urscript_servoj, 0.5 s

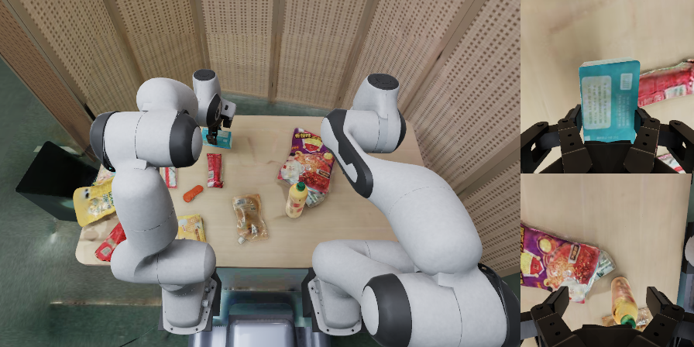R joints 0 -41 -1 -154 1 113 45, 327 -254 315, -1 2 -100, -100 2 1, 85. L joints -1 18 -5 -125 3 143 48, 558 187 115, 0 0 -100, -98 19 0, 53. Camera -194 15 1151, 49 0 -87, 0 -100 1
servoj([-0.0018, -0.7121, -0.0172, -2.6880, 0.0091, 1.9662, 0.7896]) # right
rq_move(0) # right
servoj([-0.0155, 0.3226, -0.0913, -2.1807, 0.0491, 2.4990, 0.8318]) # left
rq_move(95) # left

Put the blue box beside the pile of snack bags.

servoj([0.0736, 0.3109, -0.0433, -2.1956, 0.0216, 2.5023, 0.9144]) # left
rq_move(214) # left
